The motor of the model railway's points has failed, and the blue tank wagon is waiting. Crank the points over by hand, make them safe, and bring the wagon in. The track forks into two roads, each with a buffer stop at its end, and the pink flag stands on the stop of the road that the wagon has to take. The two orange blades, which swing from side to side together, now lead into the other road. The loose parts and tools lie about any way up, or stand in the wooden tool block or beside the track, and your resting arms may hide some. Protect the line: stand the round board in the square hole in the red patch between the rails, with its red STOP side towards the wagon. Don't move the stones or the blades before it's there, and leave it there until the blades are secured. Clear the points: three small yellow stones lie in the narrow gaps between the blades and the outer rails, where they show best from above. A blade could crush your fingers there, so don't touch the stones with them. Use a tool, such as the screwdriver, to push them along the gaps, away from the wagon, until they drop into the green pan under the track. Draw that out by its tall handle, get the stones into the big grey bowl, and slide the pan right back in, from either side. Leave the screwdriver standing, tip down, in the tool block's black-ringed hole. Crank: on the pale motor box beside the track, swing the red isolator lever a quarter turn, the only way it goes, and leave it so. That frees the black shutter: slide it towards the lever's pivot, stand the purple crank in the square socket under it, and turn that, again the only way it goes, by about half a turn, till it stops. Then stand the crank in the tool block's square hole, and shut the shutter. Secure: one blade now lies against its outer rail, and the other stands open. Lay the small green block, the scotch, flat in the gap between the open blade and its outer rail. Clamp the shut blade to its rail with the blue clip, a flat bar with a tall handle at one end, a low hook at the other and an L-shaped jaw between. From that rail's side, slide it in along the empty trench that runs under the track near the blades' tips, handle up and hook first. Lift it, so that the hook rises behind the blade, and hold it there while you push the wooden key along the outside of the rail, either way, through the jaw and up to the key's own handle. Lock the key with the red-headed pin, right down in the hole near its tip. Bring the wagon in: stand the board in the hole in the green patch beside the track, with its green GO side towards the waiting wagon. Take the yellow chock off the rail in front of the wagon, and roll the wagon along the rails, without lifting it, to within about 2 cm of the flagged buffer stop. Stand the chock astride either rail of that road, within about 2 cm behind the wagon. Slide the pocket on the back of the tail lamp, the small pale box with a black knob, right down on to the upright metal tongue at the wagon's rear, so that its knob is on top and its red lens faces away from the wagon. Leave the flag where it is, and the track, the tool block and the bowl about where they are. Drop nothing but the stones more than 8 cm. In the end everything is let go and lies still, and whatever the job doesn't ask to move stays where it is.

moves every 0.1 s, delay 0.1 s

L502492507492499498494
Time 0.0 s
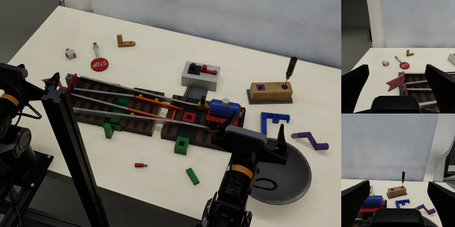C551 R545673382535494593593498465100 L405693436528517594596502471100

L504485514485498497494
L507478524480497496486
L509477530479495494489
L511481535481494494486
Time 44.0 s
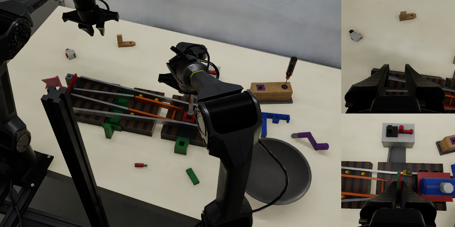C551 R511702432512585551597501476006 L438695483510597522599491493028

R497506503
R497509503
R497510503
R496508503
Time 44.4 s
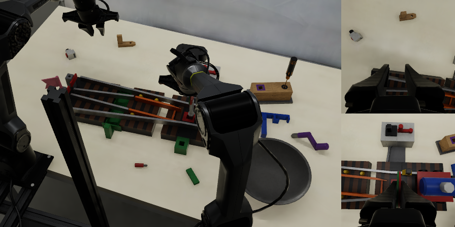C551 R512703432512585552597501476006 L438695483510597522599491493028

R497508502
R497508501
R497508501
R496508501
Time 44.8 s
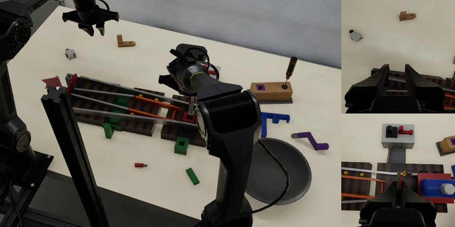C551 R512703433512584553597501476006 L438695483510597522599491493028

R497508501
R497507500
R497507500
R499506499
hold
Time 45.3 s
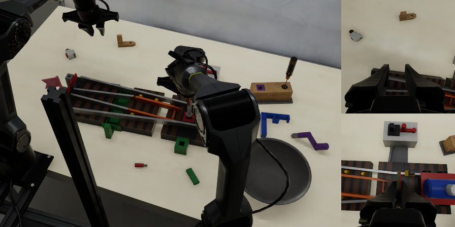C551 R510706433511584552597501478006 L438695483510597522599491493028

R501496499
R501496499
R501496499
R501497499
R501497499
R501497499
R501497499
hold
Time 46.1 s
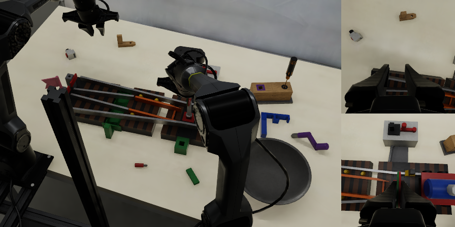C551 R510706433511584553597501477006 L438695483510597522599491493028

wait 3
R500502502
R500505504499500500496
R500505503
R500508502
R500510502
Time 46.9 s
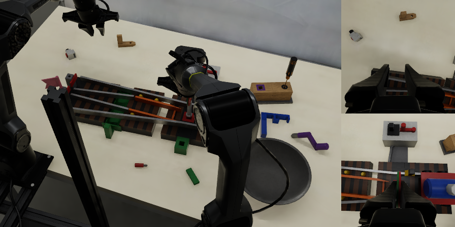C551 R510705433511584552597502477006 L438695483510597522599491493028

R500511502
R500510502
R500508502
R500507501
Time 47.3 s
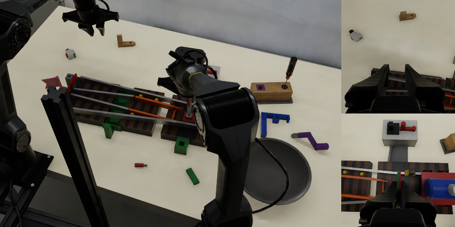C551 R510707433511585552597502476006 L438695483510597522599491493028

R500506501
R500505501
R500503501
hold
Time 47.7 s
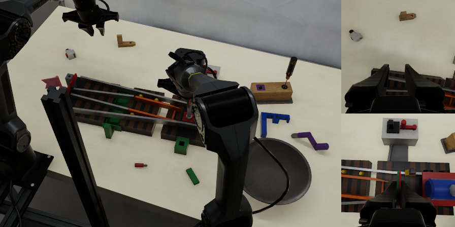C551 R510708433511585551597501477006 L438695483510597522599491493028

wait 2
R499500501500500500515
R500500501500500500515
R500500500500500500510
hold
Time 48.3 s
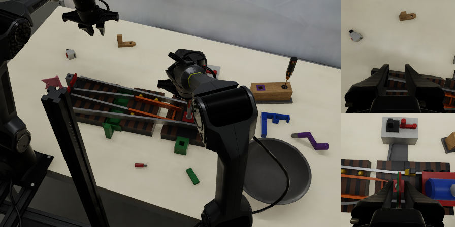C551 R511709433511585551597501477019 L438695483510597522599491493028

R499498501
R499498501
R499491498
R498484495
R497479493
R497475492
R506471500502499501500
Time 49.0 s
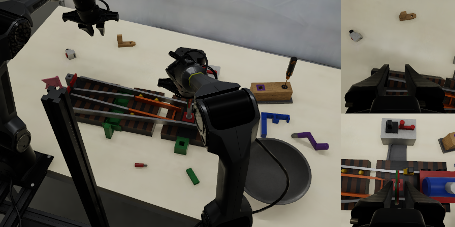C551 R511705432512585551597500476019 L438695483510597522599491493028

R517468509503498501500
R528471515504498500500
R534476518505497500500
R536480518505497500500
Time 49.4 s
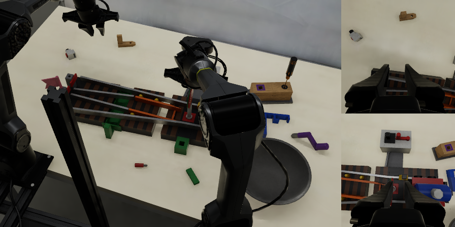C551 R517698435511584554598501478019 L438695483510597522599491493028

R523485514505497500500
R523486515506497501508
R528487517507496501508
R535487520508496500500
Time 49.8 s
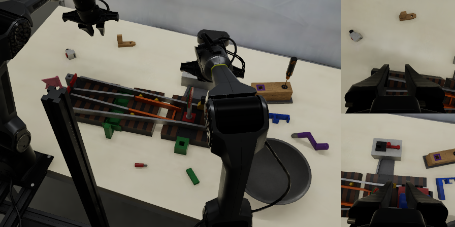C551 R527695439510582557598501481025 L438695483510597522599491493028

R525489516506497500500
R526491515506497500505
R530492516507496500505
R537491518508496500500
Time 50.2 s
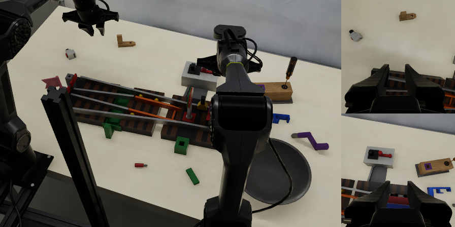C551 R537693443508579561599501485030 L438695483510597522599491493028

R527492515507497500500
R528492514507497500500
R532492514507496500500
R537492514508496500500
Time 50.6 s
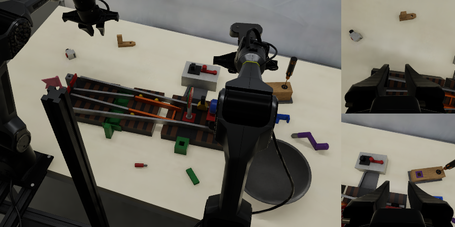C551 R548693446506576565599502489031 L438695483510597522599491493028

R540492514509496499507
R541493513509496499507
R541493513509496499500
R541495511509495499506
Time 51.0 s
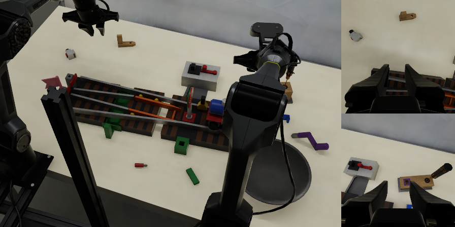C551 R561692450503571571600503494037 L438695483510597522599491493028

R541496509508495500505
R537498507508494500500
R527497506506495500500
R521499506506496500500
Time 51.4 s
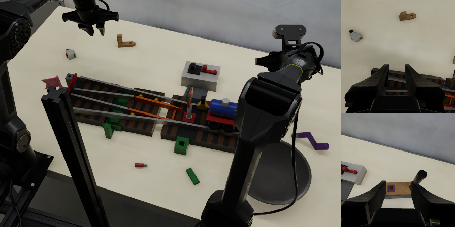C551 R575693452500565576600502498042 L438695483510597522599491493028

R516501507505496501500
R515502506505496501500
R513501506505497501500
R510499505505497501500
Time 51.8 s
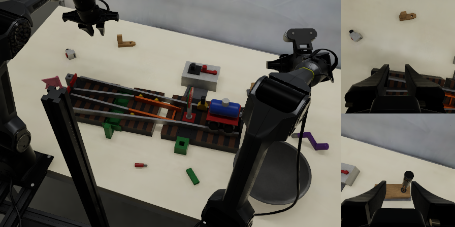C551 R583696453499562578600501501042 L438695483510597522599491493028

R508498505504498501500
R506497505504498501500
R506497505504498501500
R506497504504498501500
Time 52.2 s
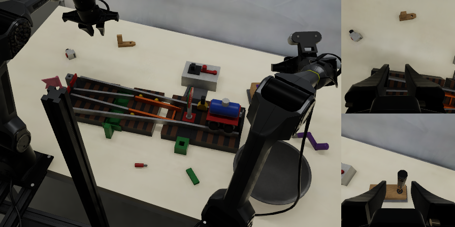C551 R585698454498561580600501502042 L438695483510597522599491493028

R506496504504498501500
R503495504503498501500
R501494504503499501500
R499493503503499501500
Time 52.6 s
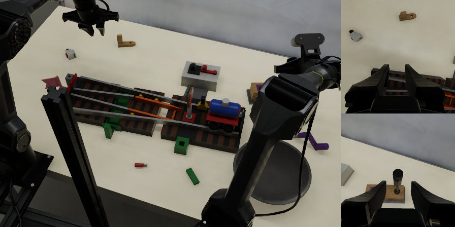C551 R587699454497560580600501503042 L438695483510597522599491493028

R499493503
R499493503
R499494502
R499495502
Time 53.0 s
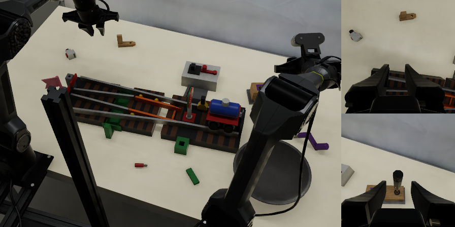C551 R587698454496559581600501504042 L438695483510597522599491493028

R500496502
R500497501
hold
hold
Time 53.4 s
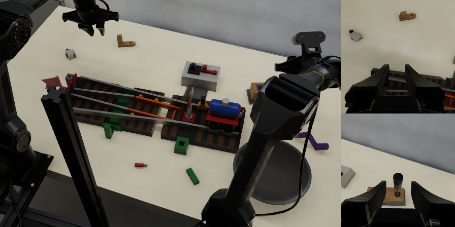C551 R587697455496557582600501504042 L438695483510597522599491493028

hold
R499504505
R498507509
R498508512
R498506510
R499505509
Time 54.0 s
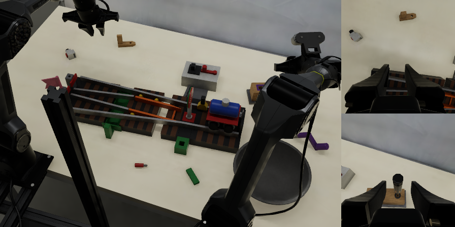C551 R587699457494558582600503505042 L438695483510597522599491493028

R499505508
R500505508
R501505508
R501505508
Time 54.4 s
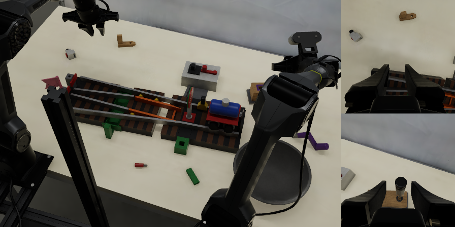C551 R586701459494558582600503506042 L438695483510597522599491493028

R501504508
R500503506500501499488
R500502504500501499488
R501501503500501499494
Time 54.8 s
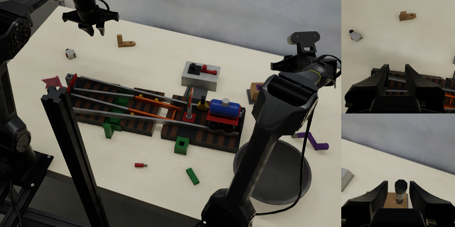C551 R586702460494558582600503506034 L438695483510597522599491493028

R501501502
R501500502
R501500502
R501500501500501499493
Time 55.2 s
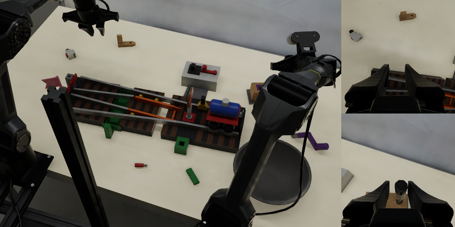C551 R586702461494558582600502506031 L438695483510597522599491493028

R501500501500501500493
hold
hold
hold
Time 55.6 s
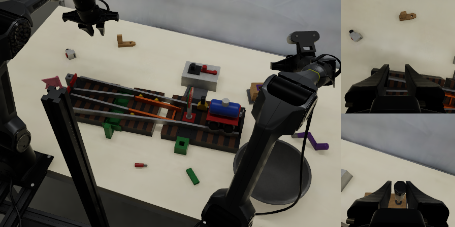C551 R586702461495557582600502505025 L438695483510597522599491493028

hold
R500501500500500500476
R500500500500500500476
R500500500500500500483
R500501500500500500483
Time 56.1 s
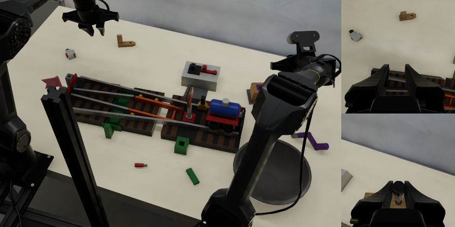C551 R586702461495557582600502505019 L438695483510597522599491493028

R500501500500500500483
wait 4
R500498500
R500497500
R500488500
R500480500
R499474499
R499470498
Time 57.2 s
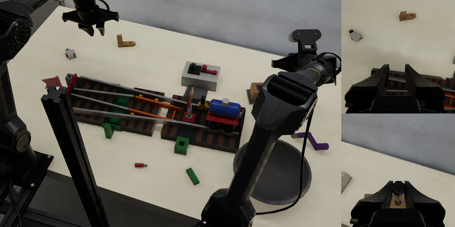C551 R587700461496558581600503503019 L438695483510597522599491493028

R498467498
R498466498
R498475498
R499483497
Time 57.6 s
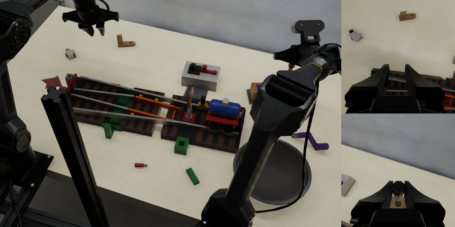C551 R587692462496558582600503503019 L438695483510597522599491493028

R499489497
R499492497
R499492497
R499492497
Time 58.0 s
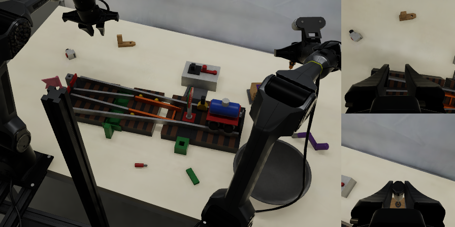C551 R587691462496558582600503503019 L438695483510597522599491493028

R500493498
R501495498
R501497499
hold
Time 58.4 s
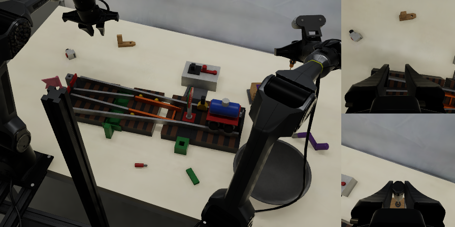C551 R586689461495557582600502504019 L438695483510597522599491493028

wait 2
R508492501501504496490
R516484502501509492490
R523485499500514489490
R528489497499519487490
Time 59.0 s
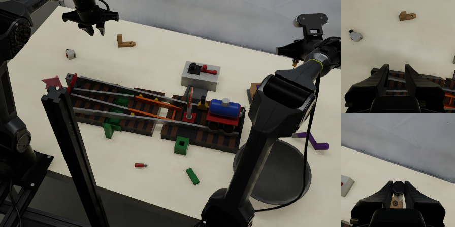C551 R589687461501558581600498500019 L438695483510597522599491493028

R529492495500520486490
R527496493501520486490
R522492496505517485490
R516485499509515483490
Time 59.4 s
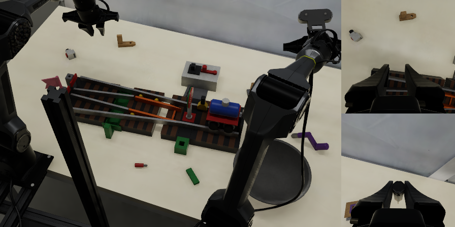C551 R598684459527557578596482480019 L438695483510597522599491493028

R503477505514509483490
R492472510519504484490
R482473513518498487490
R481480511514495492490
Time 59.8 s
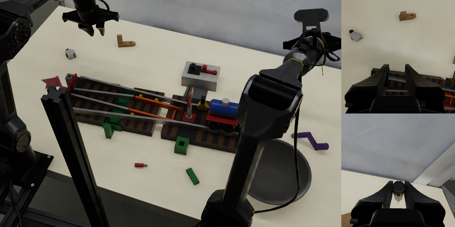C551 R599678460544540580589469467019 L438695483510597522599491493028

R473482513514491494490
R477486511511492496490
R468488512511489497490
R460489512512486498490
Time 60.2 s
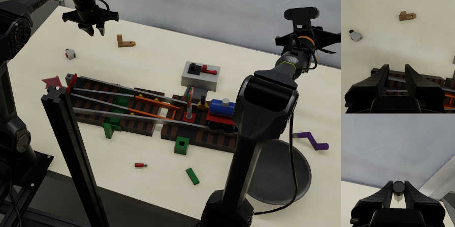C551 R592673463540526588589468469019 L438695483510597522599491493028

R461490511511486499490
R457492510510485500490
R453495509509483502490
R456496507508484502490
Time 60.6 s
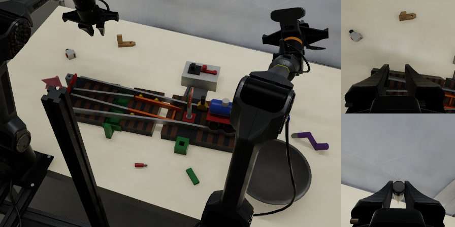C551 R580670466527517595593470479019 L438695483510597522599491493028

R454499505506483504490
R451501503505482504490
R453502502505483505490
R452504500504482505490
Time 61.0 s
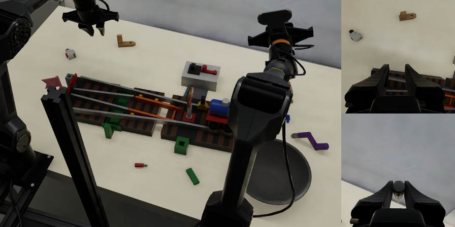C551 R569670467512513598596474491019 L438695483510597522599491493028

R450505498503482507490
R453505497502483507490
R453507494500483507490
R451509492499482507490
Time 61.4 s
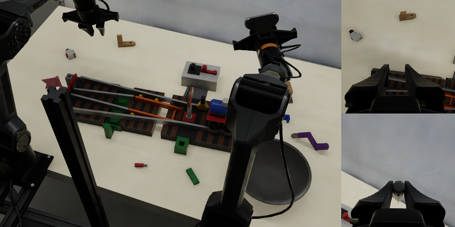C551 R555672467493512599598481509019 L438695483510597522599491493028

R455509492499483507490
R454511490498483508490
R453512487498483509490
R457512487497484508490
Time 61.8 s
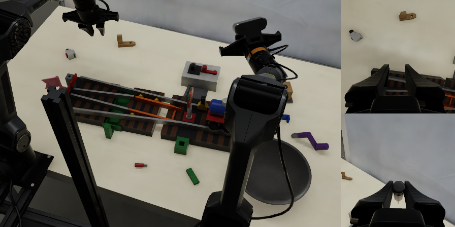C551 R544675464478513597596487523019 L438695483510597522599491493028

R457513485496484508490
R455513482495483509490
R459512483495484509490
R459514481494484509490
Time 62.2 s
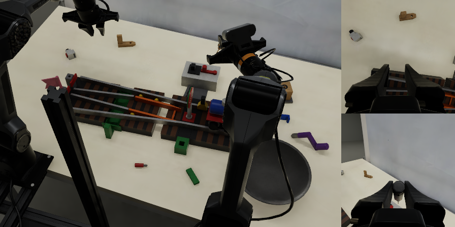C551 R532679460463515591592497538019 L438695483510597522599491493028

R458516478493484509490
R462515479493485509490
R462517478492485509490
R462517477492485509490
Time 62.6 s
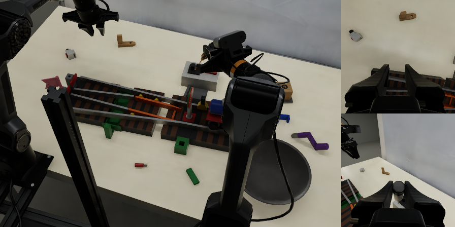C551 R520683454447518583585508552019 L438695483510597522599491493028

R465518477492486509490
R475514484494490507490
R479514486494492506490
R481516487493493506490
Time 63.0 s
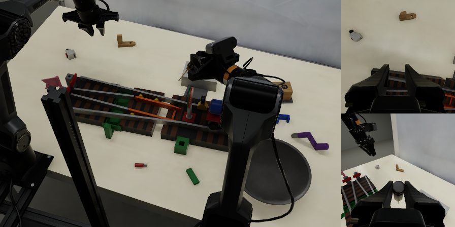C551 R513686449438520576578516560019 L438695483510597522599491493028

R481517487493493506490
R482516488494494505490
R483514489495494505490
R485512490495495504490
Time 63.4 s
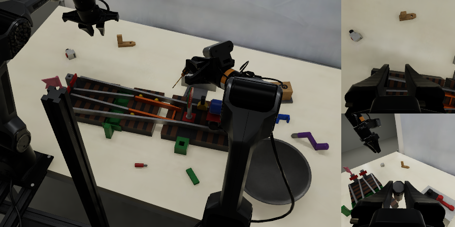C551 R510689447435522572576521562019 L438695483510597522599491493028

R486512490495495505490
R486512490495495505490
R487512490495495505490
R488510491496496504490
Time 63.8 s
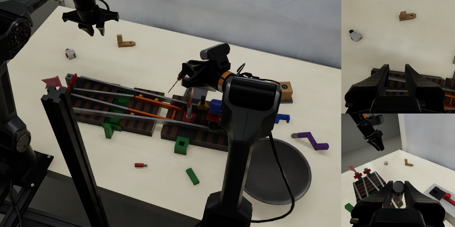C551 R507691445432523570573525563019 L438695483510597522599491493028

R490508492497496503490
R491507494498497503490
R492506494498497503490
R492506495498497503490
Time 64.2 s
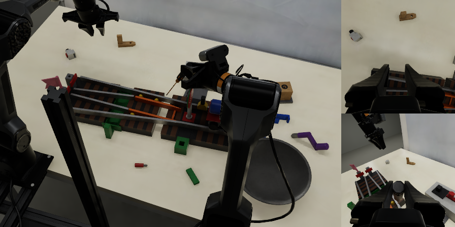C551 R507692445431523569573525564019 L438695483510597522599491493028

R492506495498497503490
R494505496498498503490
R496503497
R498501498
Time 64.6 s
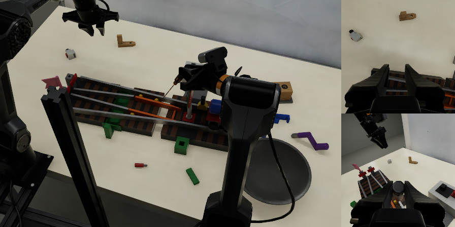C551 R505693443429523567571528565019 L438695483510597522599491493028

hold
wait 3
R501501501
R501503501
R499507501
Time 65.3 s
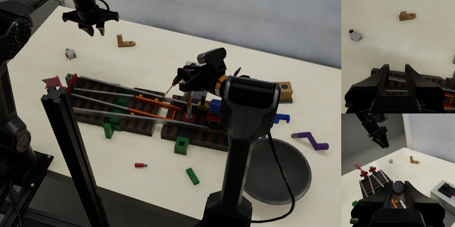C551 R504694443429523567570529565019 L438695483510597522599491493028

R498509502
R498511502
R498511503
R497506503
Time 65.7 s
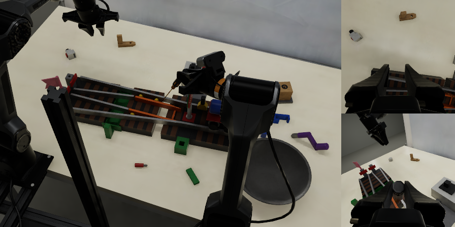C551 R504698443429523566570530565019 L438695483510597522599491493028

R495502504
R494499505
R493499505
R494499505
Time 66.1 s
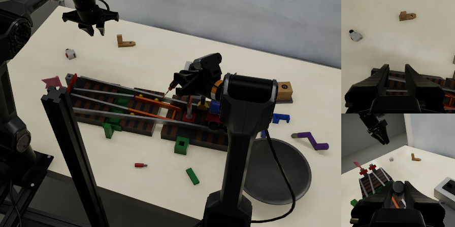C551 R501698444428522566569530566019 L438695483510597522599491493028

R495499506
R496500507
R496500507
R495500507
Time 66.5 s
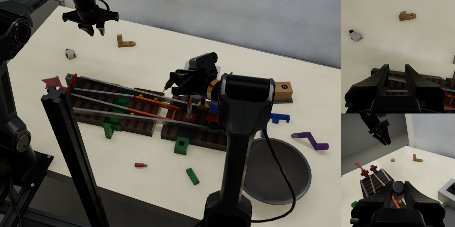C551 R499698444428522566569531566019 L438695483510597522599491493028

R493500508
R491500508
R489501507
R488501507
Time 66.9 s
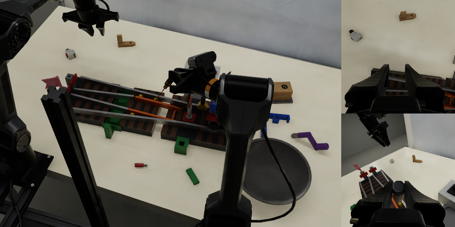C551 R498698445429521567570531564019 L438695483510597522599491493028

R487502506
R487503505
R486504504
R486505504
